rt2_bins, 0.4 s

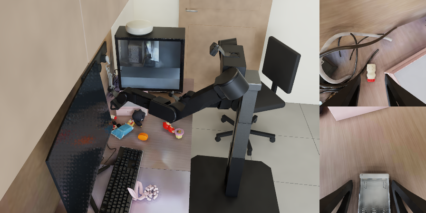R 316 -137 19, 63 -14 -76, -21 -98 0, 64. L 669 -26 93, 60 -24 -77, -36 -93 1, 39. Camera 169 1561 1217, 11 -82 -56, -99 -13 0

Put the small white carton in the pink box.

0 128 129 128 128 128 129 102 128 128 128 128 128 128 157
